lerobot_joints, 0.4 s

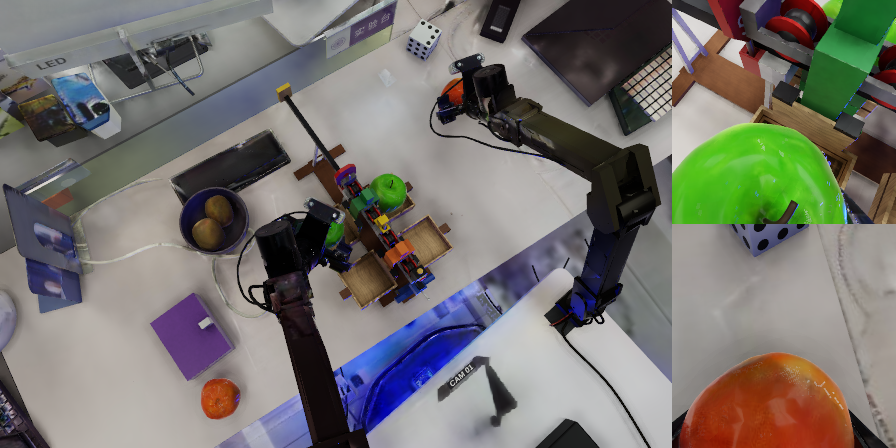R joints -10 116 78 -10 4 6, 516 -413 37, 61 -20 -76, -31 -95 0, 72. L joints -21 116 98 -35 30 36, 451 35 129, 26 -64 -72, -92 -39 2, 75. Camera 277 158 1062, 17 -16 -97, -63 -77 1
{"right_j1.pos": -10.4, "right_j2.pos": 116.2, "right_j3.pos": 78.4, "right_j4.pos": -9.8, "right_j5.pos": 3.6, "right_j6.pos": 6.4, "right_grip.pos": 85, "left_j1.pos": -21.0, "left_j2.pos": 116.0, "left_j3.pos": 97.6, "left_j4.pos": -35.4, "left_j5.pos": 29.7, "left_j6.pos": 36.5, "left_grip.pos": 90}

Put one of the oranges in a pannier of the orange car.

{"right_j1.pos": -10.4, "right_j2.pos": 116.2, "right_j3.pos": 78.4, "right_j4.pos": -9.8, "right_j5.pos": 3.6, "right_j6.pos": 6.4, "right_grip.pos": 37, "left_j1.pos": -22.3, "left_j2.pos": 115.8, "left_j3.pos": 97.3, "left_j4.pos": -34.0, "left_j5.pos": 29.2, "left_j6.pos": 36.1, "left_grip.pos": 41}
